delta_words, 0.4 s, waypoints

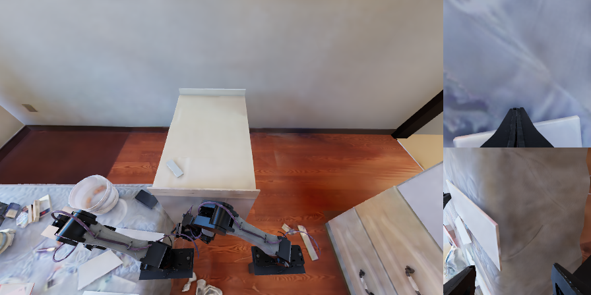R -215 1001 203, -78 63 0, 63 78 -1, 59. L -595 1039 193, -29 94 20, 23 -13 96, 0. Camera 1046, 2 78 63, 100 -2 0

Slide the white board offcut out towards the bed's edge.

R tipaway 0 close 1 L right 39 down 2 away 1 tipright 3
